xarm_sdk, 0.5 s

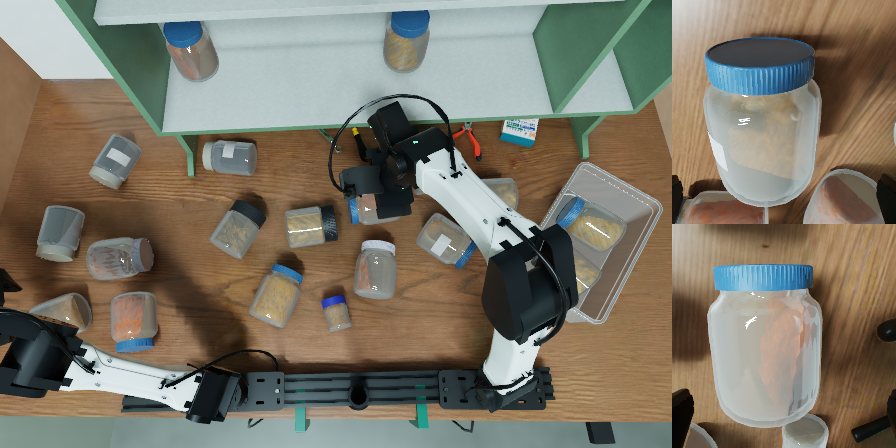R 389 -47 130, 20 19 -96, 96 15 23, 92. L 146 648 126, 8 -10 -99, 94 33 4, 91. Camera 22 34 916, 35 1 -94, -1 -100 -2
right.set_servo_cartesian([388.6, -46.6, 130.0, 166.5, -8.6, 101.1])
right.set_gripper_position(843)
left.set_servo_cartesian([145.7, 648.3, 125.7, 177.7, 7.0, 108.9])
left.set_gripper_position(837)

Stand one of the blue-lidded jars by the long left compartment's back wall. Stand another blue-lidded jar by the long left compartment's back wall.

right.set_servo_cartesian([377.5, -45.5, 114.0, 169.0, -7.6, 101.6])
right.set_gripper_position(850)
left.set_servo_cartesian([141.4, 638.4, 114.0, 180.3, 9.4, 109.6])
left.set_gripper_position(850)
